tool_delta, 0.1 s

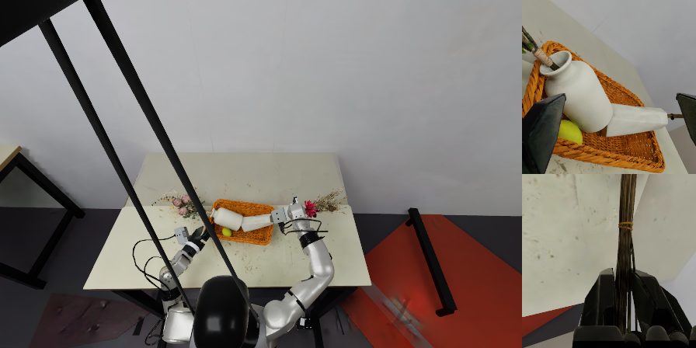R 161 824 490, 16 87 48, -26 -43 87, 12. L -191 835 428, 42 10 90, 66 -72 -23, 81. Camera 1014, 2 76 64, 100 -2 0

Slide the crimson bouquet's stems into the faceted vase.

R518499509501499499488 L506491490516506510501
